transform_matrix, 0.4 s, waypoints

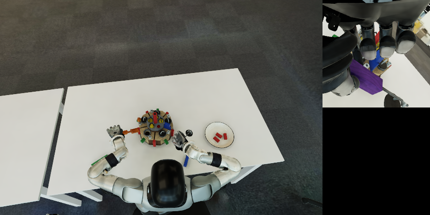R 257 -84 191, 34 -29 -89, -65 -76 0, 16, tips -11 -82 133, -12 -112 133, 2 -82 86, 16 -84 82, 28 -86 76. L 334 256 163, 26 -15 -95, 89 43 17, 17, tips 16 82 133, 14 112 132, 17 82 84, 30 83 78, 44 87 71. Camera -136 10 1121, 56 0 -83, -2 -100 -2
right matrix: 0.677 -0.652 0.342 0.257 -0.584 -0.758 -0.288 -0.084 0.448 -0.005 -0.894 0.191; gripper: 0.016; thumb: -0.011 -0.082 0.133; index: -0.012 -0.112 0.133; middle: 0.002 -0.082 0.086; ring: 0.016 -0.084 0.082; little: 0.028 -0.086 0.076
left matrix: -0.384 0.886 0.258 0.334 0.889 0.430 -0.153 0.256 -0.247 0.170 -0.954 0.163; gripper: 0.017; thumb: 0.016 0.082 0.133; index: 0.014 0.112 0.132; middle: 0.017 0.082 0.084; ring: 0.030 0.083 0.078; little: 0.044 0.087 0.071

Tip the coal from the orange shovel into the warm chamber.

right matrix: 0.715 -0.618 0.326 0.248 -0.554 -0.786 -0.275 -0.049 0.426 0.016 -0.904 0.196; gripper: 0.000; index: -0.012 -0.111 0.133
left matrix: -0.440 0.816 0.375 0.347 0.810 0.541 -0.227 0.291 -0.388 0.203 -0.899 0.131; gripper: 0.000
